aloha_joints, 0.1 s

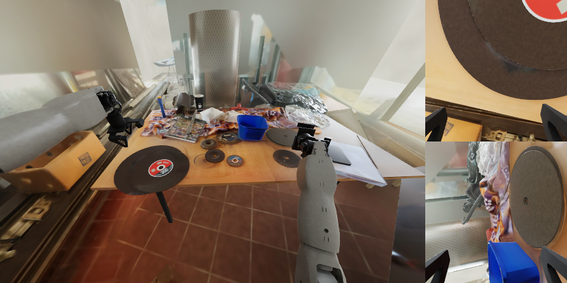R joints -24 -1 -13 100 -83 2 -49, 753 -389 145, 91 -31 -26, -25 7 -96, 88. L joints 93 61 -90 -73 -1 22 83, 703 479 159, 17 3 -99, -97 -17 -17, 90. Torso joints -520. Base. Camera 154 58 532, 81 1 -58, 0 -100 -1
[1.624, 1.064, -1.568, -1.276, -0.015, 0.386, 1.452, 1.00, -0.423, -0.012, -0.226, 1.744, -1.440, 0.038, -0.848, 0.98, -0.520, 0.000, 0.000, 0.000]

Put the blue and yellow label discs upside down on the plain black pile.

[1.624, 1.064, -1.568, -1.276, -0.015, 0.386, 1.452, 0.99, -0.423, -0.010, -0.227, 1.737, -1.440, 0.038, -0.859, 0.98, -0.520, 0.000, 0.000, 0.000]
